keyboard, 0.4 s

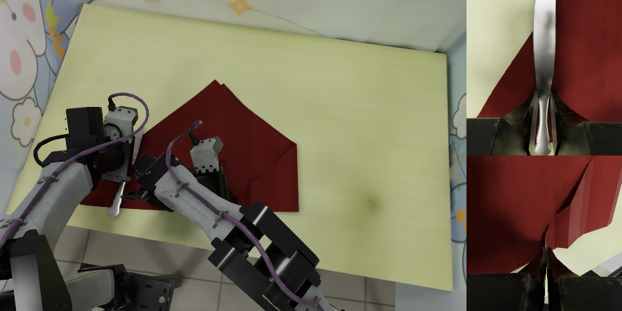R -1 778 145, 57 77 29, 81 -58 -7, 1. L -252 784 224, 9 91 40, 98 -1 -20, 15. Camera 802, 0 95 31, 100 0 0

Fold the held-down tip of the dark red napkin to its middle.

R> x1 L> x15
